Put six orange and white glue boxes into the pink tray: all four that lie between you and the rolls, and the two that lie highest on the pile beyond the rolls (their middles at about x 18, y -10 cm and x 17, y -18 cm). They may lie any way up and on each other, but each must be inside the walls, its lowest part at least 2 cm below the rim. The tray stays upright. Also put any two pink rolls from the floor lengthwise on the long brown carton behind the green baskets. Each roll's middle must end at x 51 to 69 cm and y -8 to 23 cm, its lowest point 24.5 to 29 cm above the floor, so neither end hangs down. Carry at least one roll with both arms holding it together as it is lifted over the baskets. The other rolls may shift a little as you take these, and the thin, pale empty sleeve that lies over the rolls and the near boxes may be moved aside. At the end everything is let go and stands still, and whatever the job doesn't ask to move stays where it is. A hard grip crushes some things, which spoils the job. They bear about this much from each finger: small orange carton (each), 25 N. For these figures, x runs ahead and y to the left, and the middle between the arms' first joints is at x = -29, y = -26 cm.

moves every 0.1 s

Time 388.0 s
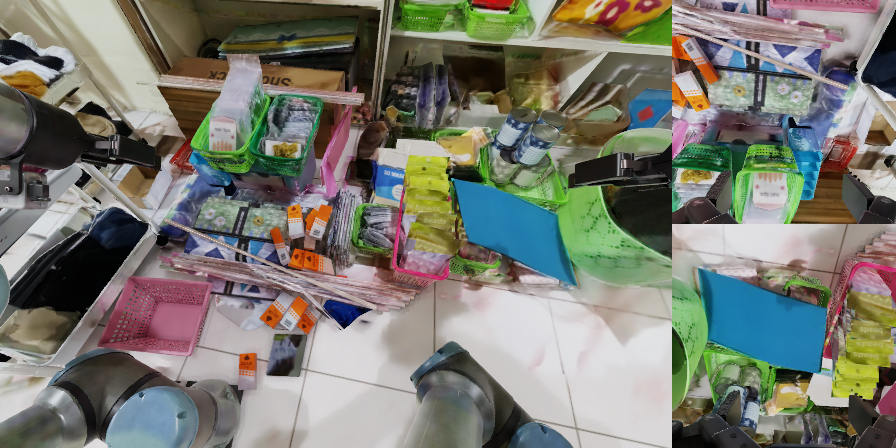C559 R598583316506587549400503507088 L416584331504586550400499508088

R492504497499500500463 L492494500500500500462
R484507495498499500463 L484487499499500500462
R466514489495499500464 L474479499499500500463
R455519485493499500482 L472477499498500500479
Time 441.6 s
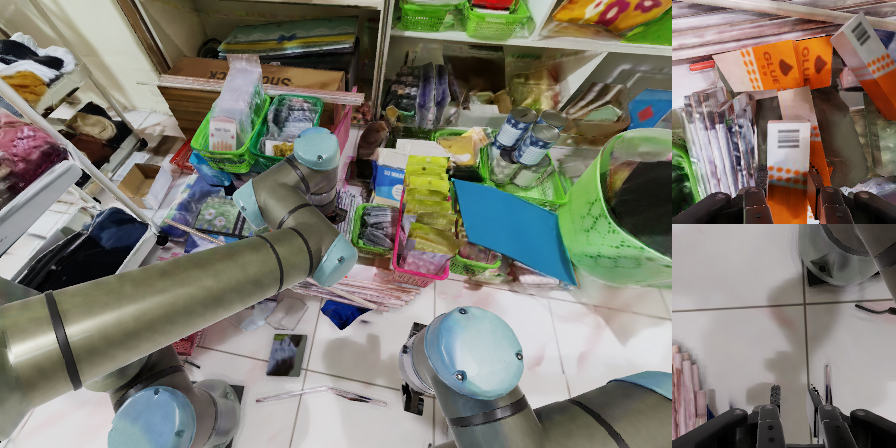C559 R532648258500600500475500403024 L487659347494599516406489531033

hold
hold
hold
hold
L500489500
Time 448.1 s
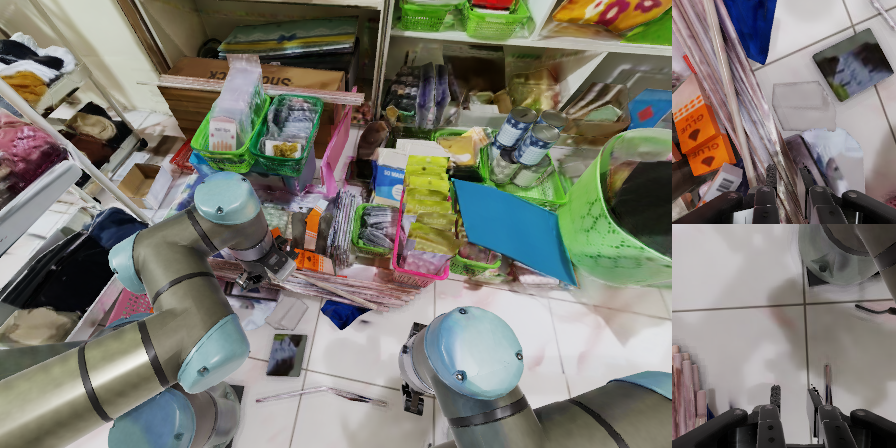C559 R532648258500600500475500403024 L463653307496600502444499417020

L558505515501478501500
L540504511501485500500
L529503507501489500500
L512501503500496500500
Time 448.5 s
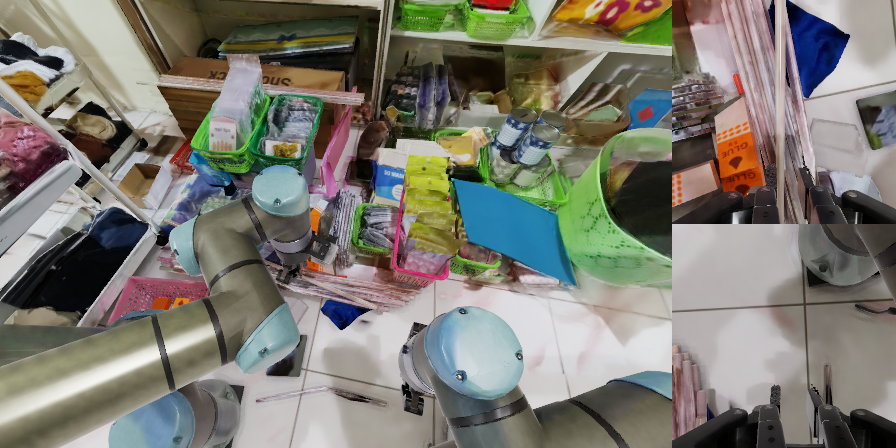C559 R532648258500600500475500403024 L477655311495600502461500408020

L505500501
hold
hold
hold
L499510500
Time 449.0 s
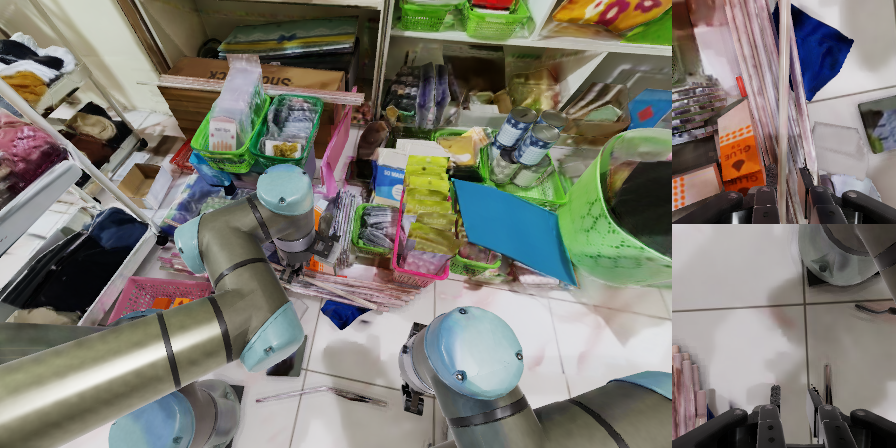C559 R532648258500600500475500403024 L478655311495600502461500408020

L499520501
L498534501
L498540501
L498535500
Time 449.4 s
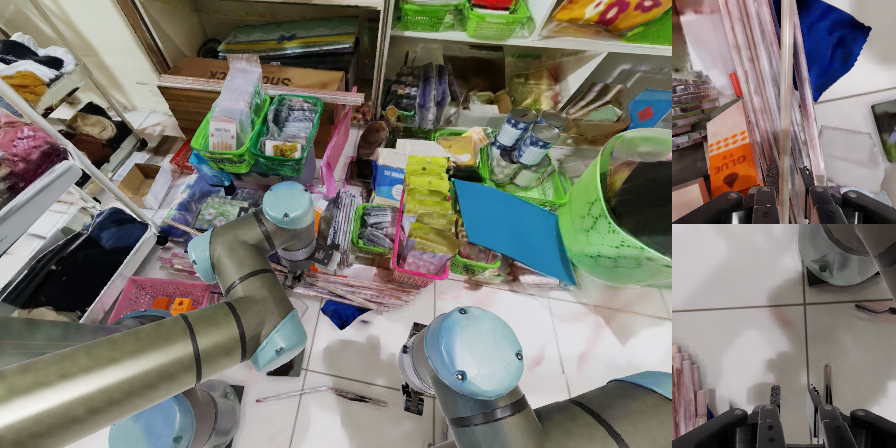C559 R532648258500600500475500403024 L477666311495600502461500408020

L499526501
L499517500
L499515500
L499509500
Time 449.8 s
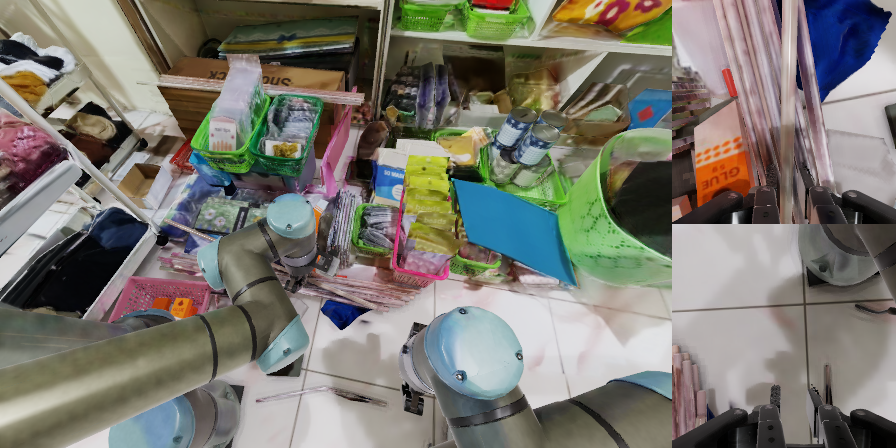C559 R532648258500600500475500403024 L477673312495600502461500408020

L500505500
L500502500500500500480
L500501500500500500480
L500501500500500500481
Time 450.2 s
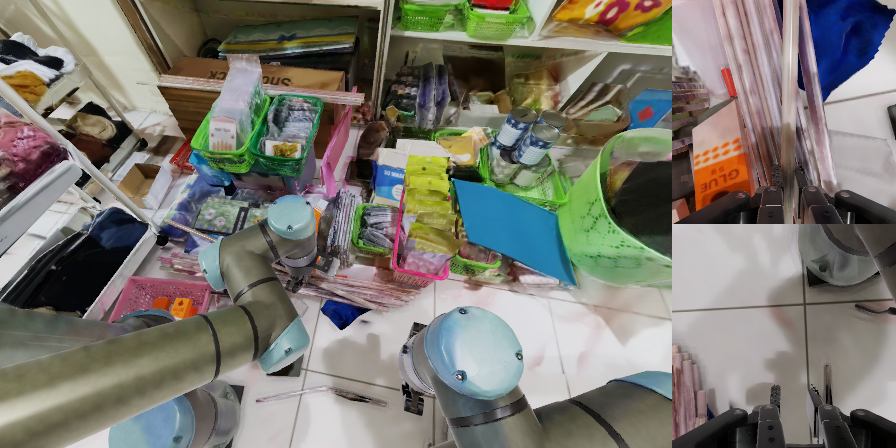C559 R532648258500600500475500403024 L477673312495600502461500408011

L500500500500500500489
L500500500500500500489
L500500500500500500489
L500497496
L501494492500498500490
L503490489
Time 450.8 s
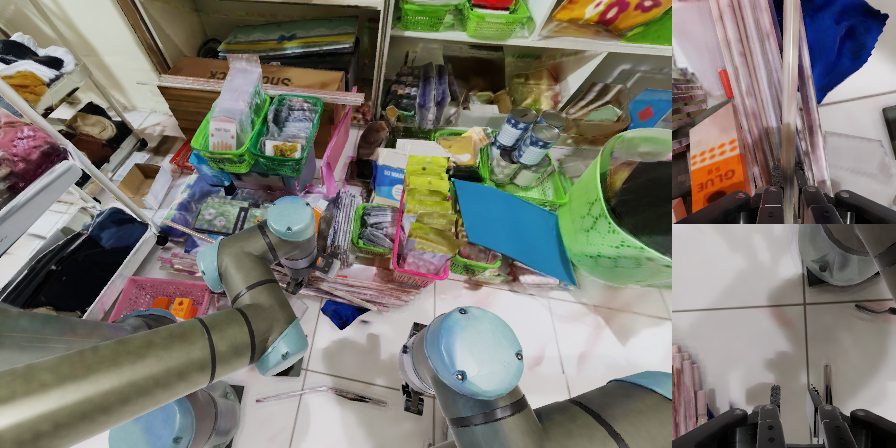C559 R532648258500600500475500403024 L477672310495600502462500407011

L505488489
L511480489
L517472490
L518462497501499499490
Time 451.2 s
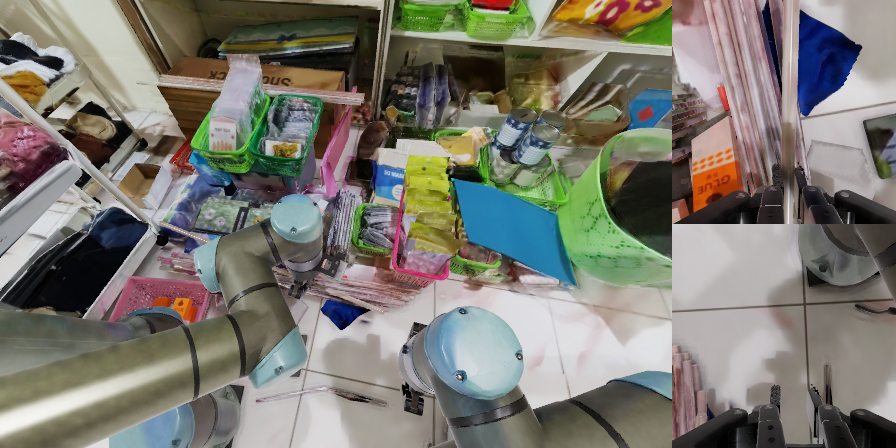C559 R532648258500600500475500403024 L481665306495600502463500407011

L515456505502499499490
L511444515504498498490
L511435521505497498490
L510429528506497497490
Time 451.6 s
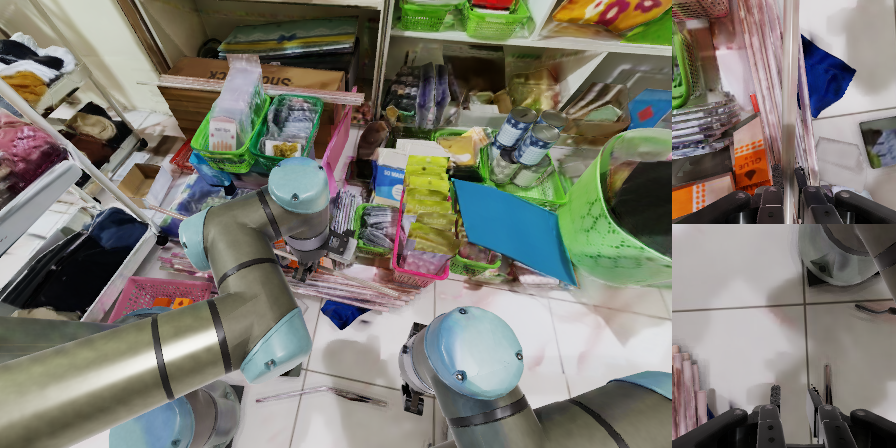C559 R532648258500600500475500403024 L486644311497600506465505406011

L509430531506497497490
L507433537505497497490
L505436541505497497490
L503441548504497497490
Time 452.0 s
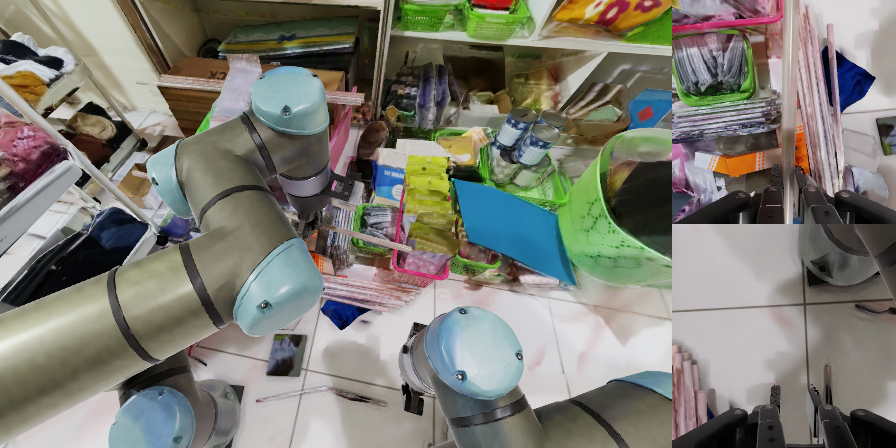C559 R532648258500600500475500403024 L489620325501599513469512406011

L501444551504497498490
L500448556504497498490
L499450558504497498490
L498455561504497497490
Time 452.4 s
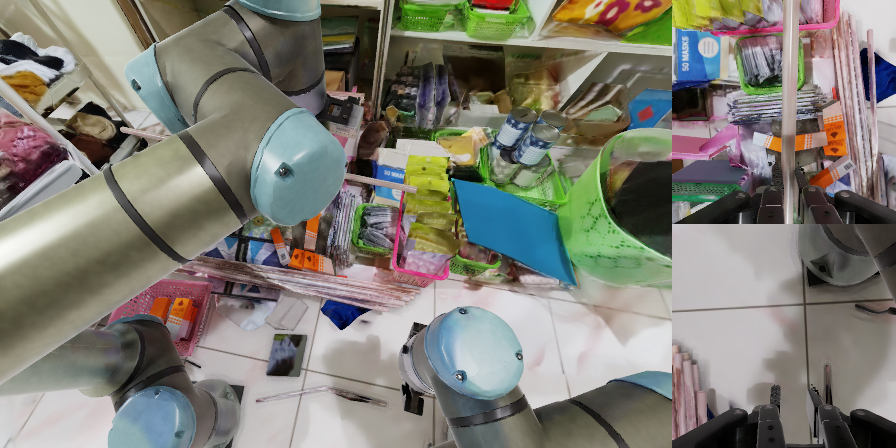C559 R532648258500600500475500403024 L489603342503598517473517405011

L498457563504497497490
L497464566504497498490
L496469569504498498490
L495478572505498498490
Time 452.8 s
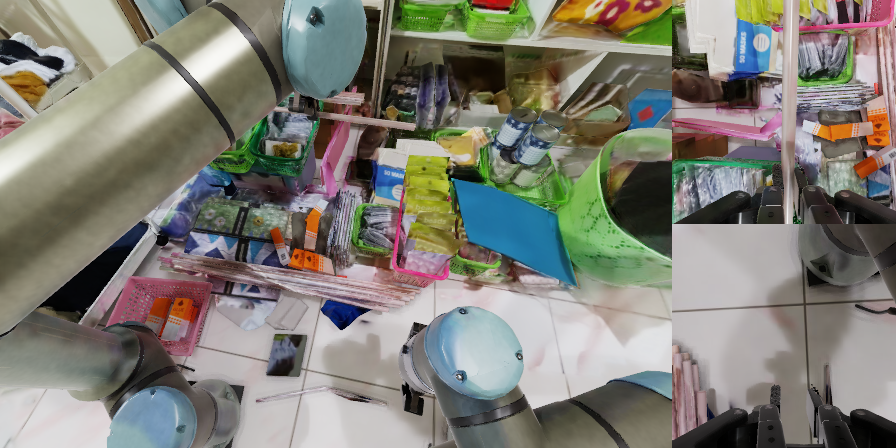C559 R532648258500600500475500403024 L488588370505597523477524406011

L495484574506499498490
L495492575506499499490
L493496576506499499490
L493500576506499499490
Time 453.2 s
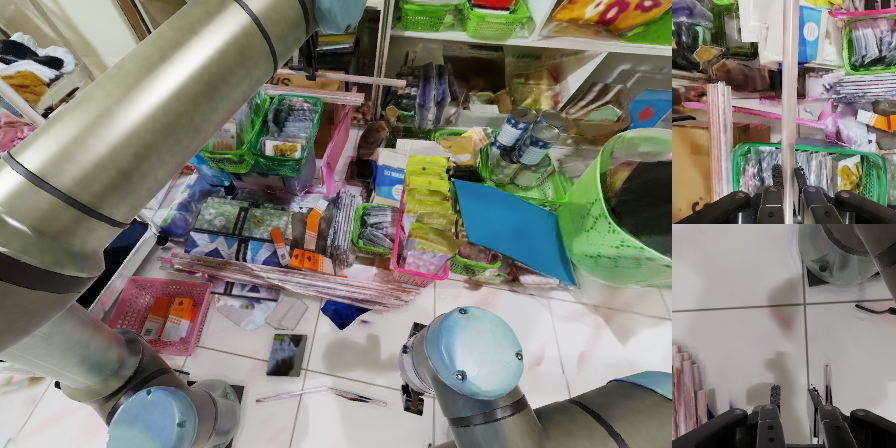C559 R532648258500600500475500403024 L487585397507595530479531407011

L493501577506499499490
L493501577506500499490
L492501577506500499490
L493503576506500499490
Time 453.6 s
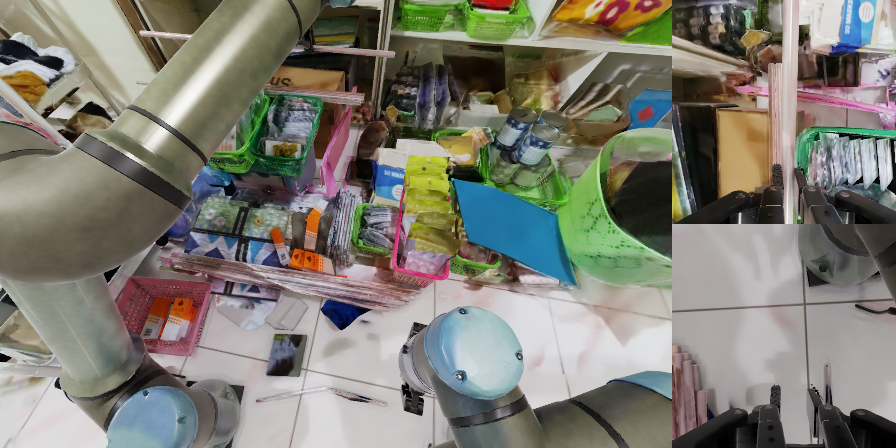C559 R532648258500600500475500403024 L485586425508592537480538410011

L494506576506499499490
L493522568502499499490
L493537562498499500490
L494550544494500501490
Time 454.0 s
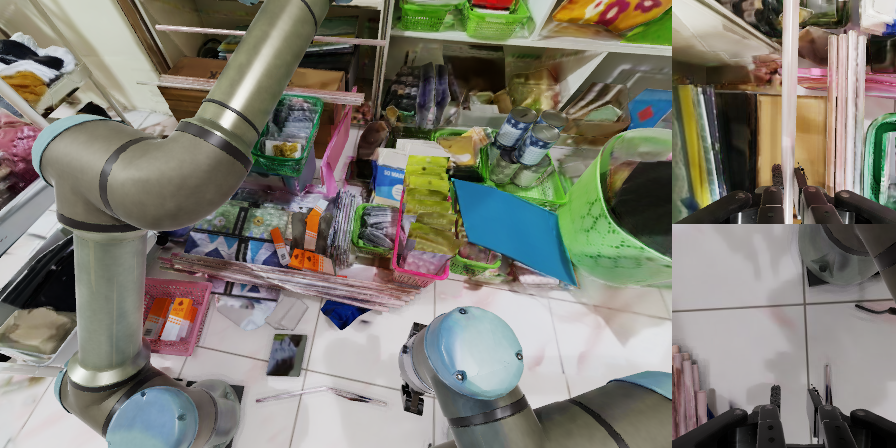C559 R532648258500600500475500403024 L483592447509591540481541411011

L496552533493500502490
L497543518494500502490
L498530514495500501490
L498514505
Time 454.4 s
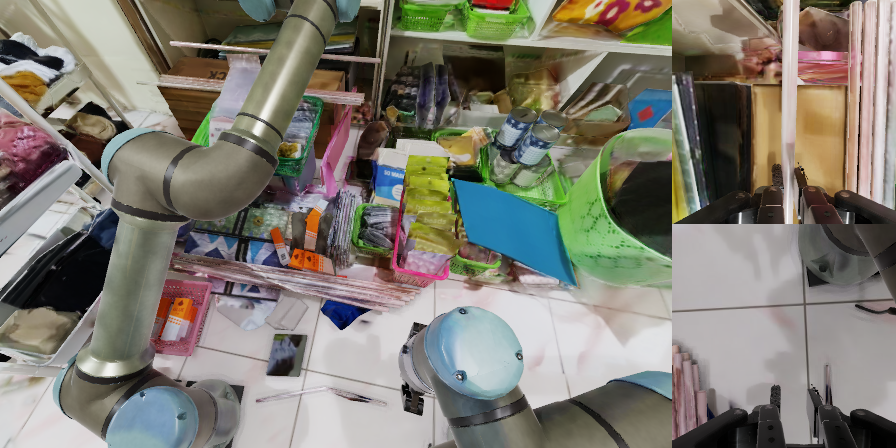C559 R532648258500600500475500403024 L482608456507594532480533408011

L499506503
hold
L500497500
hold
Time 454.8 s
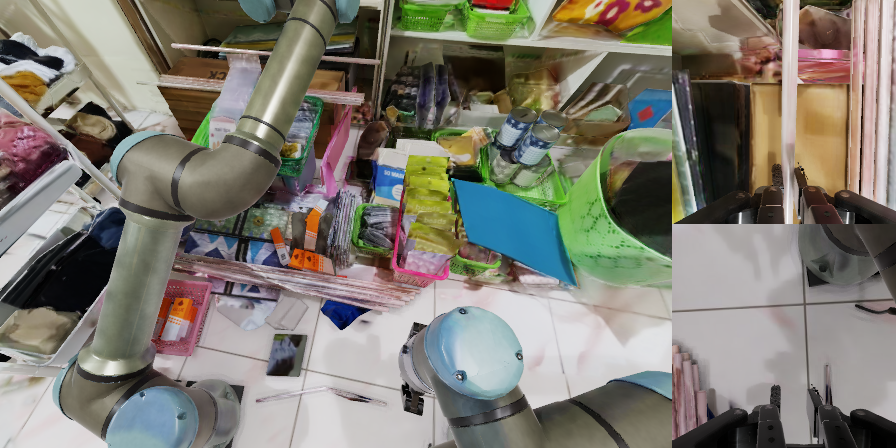C559 R532648258500600500475500403024 L482610457507595531480532407011

hold
L500498500
L500498500
hold
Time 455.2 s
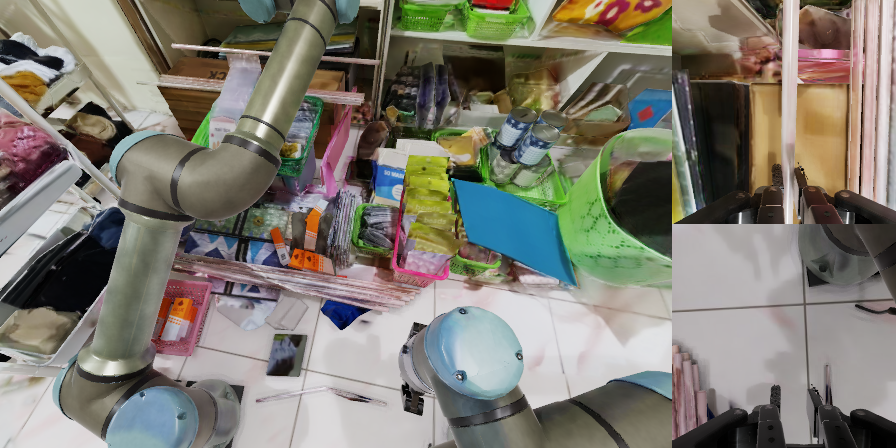C559 R532648258500600500475500403024 L482610457507595532480532407011

hold
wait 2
L500509501
L500517502
L500525504
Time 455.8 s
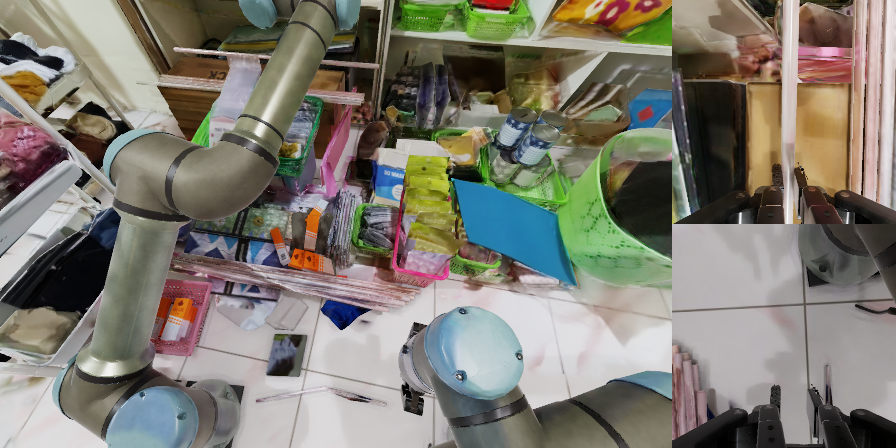C559 R532648258500600500475500403024 L482613457507595531480532407011

L500527504
L499523503
L499517502
L499511501
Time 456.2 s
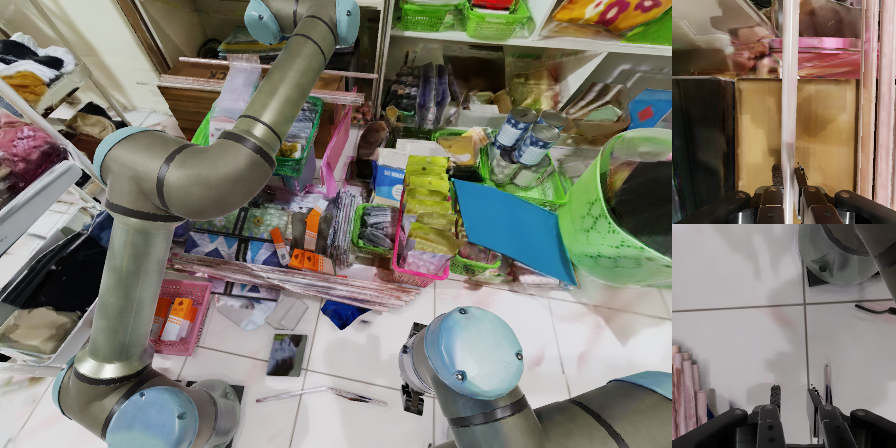C559 R532648258500600500475500403024 L482621458507595532480532407011

L500511501
L500507500
L500503500
L500501500500500500514
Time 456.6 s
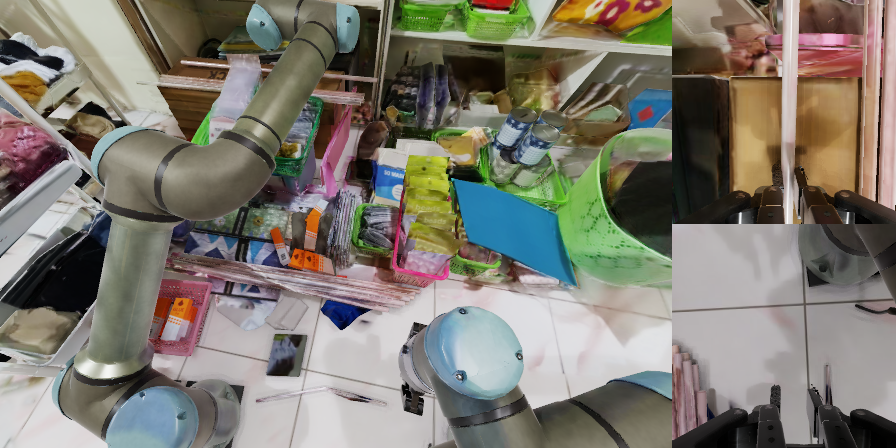C559 R532648258500600500475500403024 L482623458507595531480532407011

L500500500500500500510
L500500500500500500510
hold
hold
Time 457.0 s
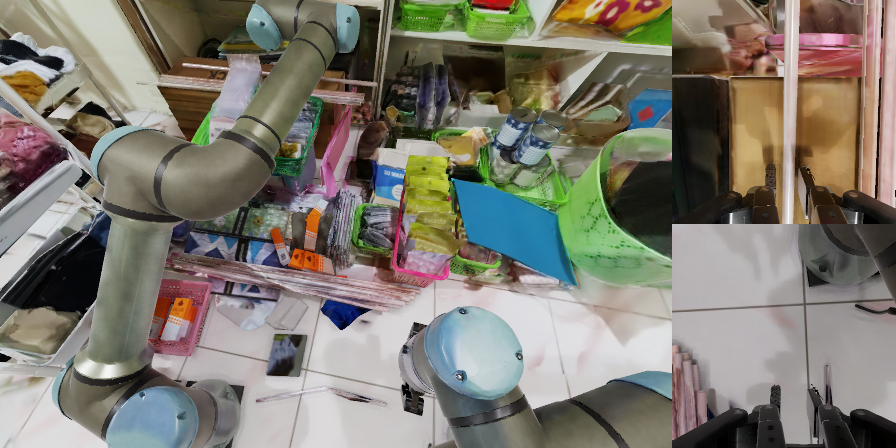C559 R532648258500600500475500403024 L482623458507595531480532407021

hold
hold
hold
L500490497
L499480494
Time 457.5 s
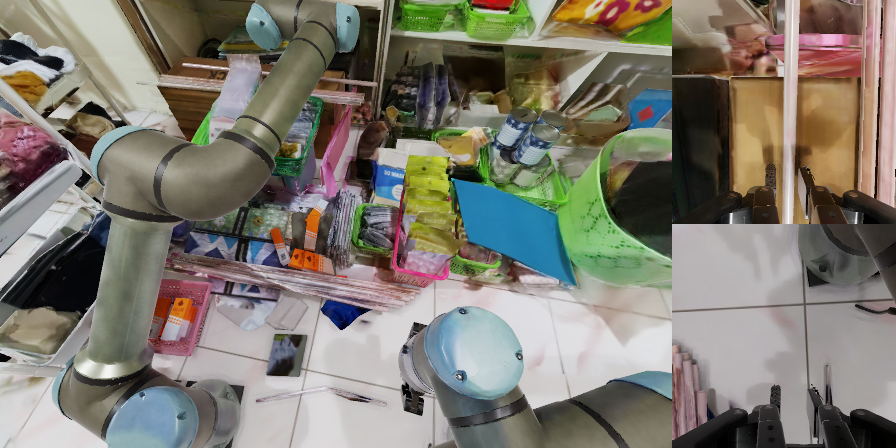C559 R532648258500600500475500403024 L482622458507595531480532407021

L498468490
L498464487
L496461477499500500500
L493461468497500501500
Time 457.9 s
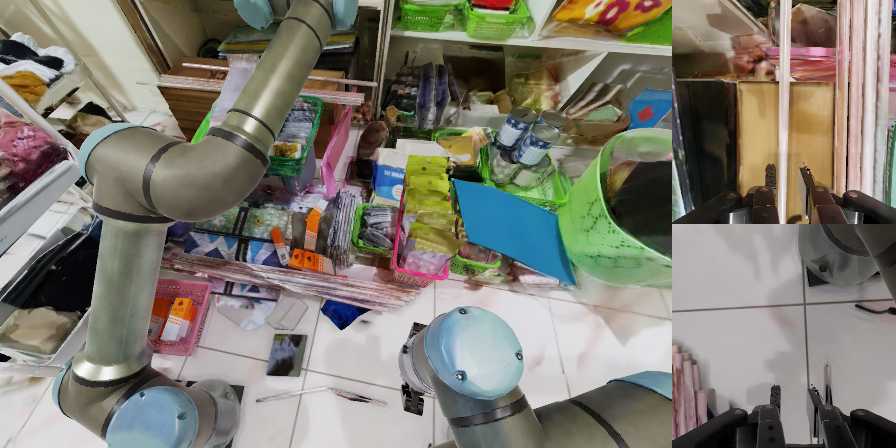C559 R532648258500600500475500403024 L480609452506595531480531407021

L489465450496500501500
L487470439496500501500
L485483428
L484491428
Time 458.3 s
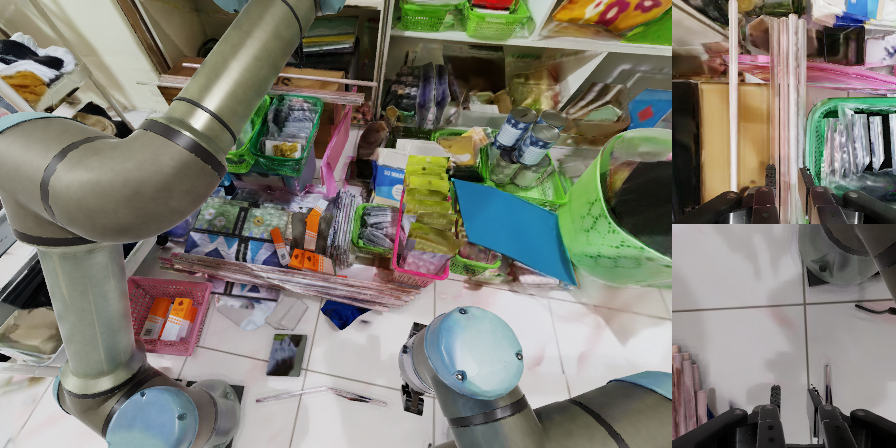C559 R532648258500600500475500403024 L475600430505596527480527406021

L483500426
L483498427
L483499426499500500500
L483499426
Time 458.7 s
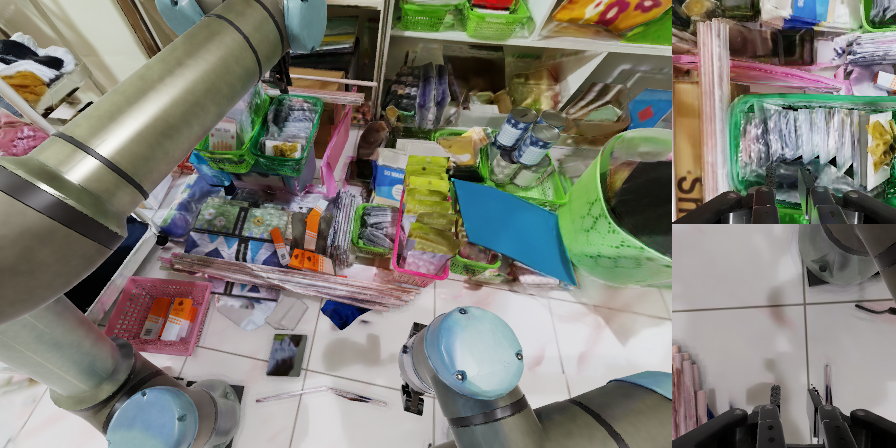C559 R532648258500600500475500403024 L468600403505596526480527406021

L483501427
L483502427
L481507428
L480511428499501500500
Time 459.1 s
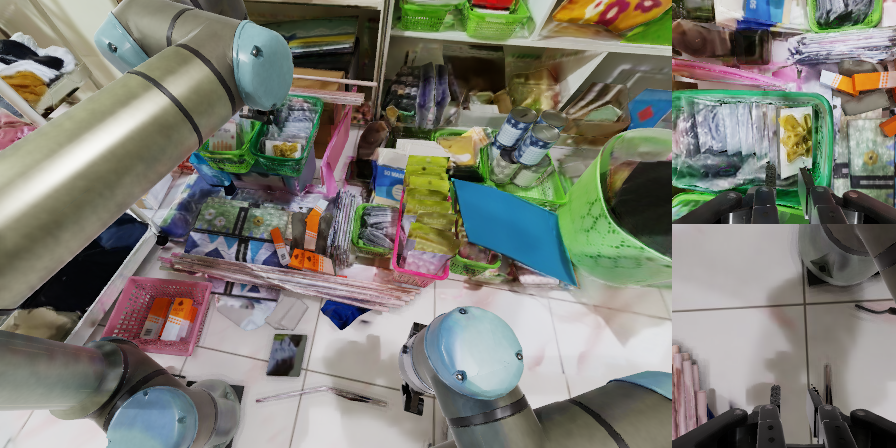C559 R532648258500600500475500403024 L461602376505596526479526406021

L478518431500501501500
L478521432500500502500
R498503509502500500500 L476527434501499503500
R496505519505500501500 L476530436501499503500
